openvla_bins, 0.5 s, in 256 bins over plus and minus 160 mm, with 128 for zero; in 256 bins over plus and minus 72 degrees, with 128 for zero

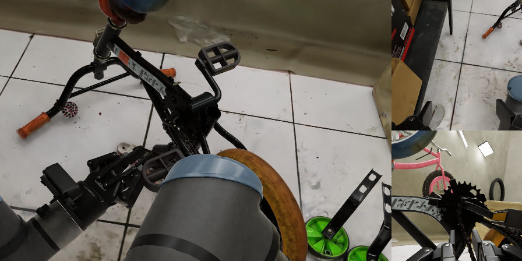R -99 49 862, 73 -60 32, 65 47 -60, 27. L -494 39 529, -16 22 96, 99 1 16, 87. Camera 907, 14 -66 -74

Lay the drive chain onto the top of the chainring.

149 116 139 129 129 126 80 128 128 128 128 128 128 254
